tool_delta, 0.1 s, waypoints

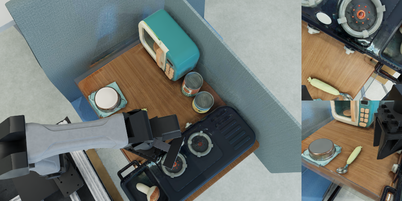R -51 778 118, 9 100 -2, -40 2 -91, 41. Camera 889, 0 95 30, 100 0 0

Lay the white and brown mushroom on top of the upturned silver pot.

R532564505495524508496
